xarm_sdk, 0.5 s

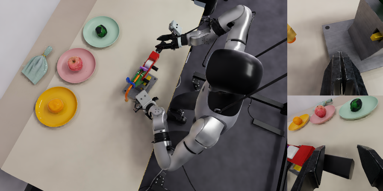R 299 -195 125, 89 33 -31, 21 -91 -36, 50. L 293 53 23, 75 -36 -55, -43 -90 1, 0. Camera 153 304 972, 12 -27 -96, -91 -40 0
right.set_servo_cartesian([298.9, -194.6, 124.7, -130.1, -61.7, -33.1])
right.set_gripper_position(525)
left.set_servo_cartesian([292.9, 53.3, 22.8, 179.2, -56.6, -24.7])
left.set_gripper_position(0)

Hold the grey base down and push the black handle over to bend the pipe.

right.set_servo_cartesian([287.2, -197.8, 60.4, -137.9, -52.5, -30.2])
right.set_gripper_position(520)
left.set_servo_cartesian([282.6, 59.3, 6.4, 179.9, -53.0, -25.2])
